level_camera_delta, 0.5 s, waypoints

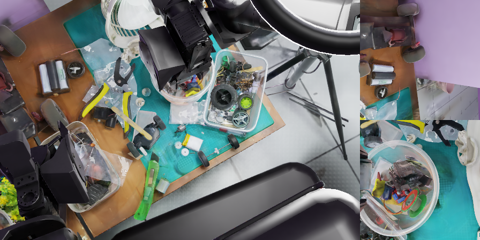R 11 1107 293, 0 99 -17, 90 7 43, 47. L -284 1066 177, -27 59 76, 94 0 33, 105. Camera 1246, 0 98 18, 100 0 0

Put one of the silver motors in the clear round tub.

R501548510497506498461
